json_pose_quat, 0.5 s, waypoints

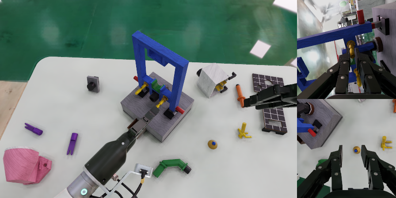R 462 -260 223, 27 36 -89, 1 -93 -37, 34. L 470 -1 157, 76 -65 -1, 13 17 -98, 9. Camera 238 -3 651, 49 4 -87, 2 -100 -3
{"right": {"position": [0.462, -0.260, 0.223], "rotation": [0.188, -0.973, 0.023, -0.134], "gripper": 0.034}, "left": {"position": [0.470, -0.001, 0.157], "rotation": [0.363, -0.227, 0.675, -0.601], "gripper": 0.009}}

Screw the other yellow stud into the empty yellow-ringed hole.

{"right": {"gripper": 0.035}, "left": {"position": [0.471, -0.001, 0.157], "rotation": [0.479, -0.081, 0.707, -0.513], "gripper": 0.000}}
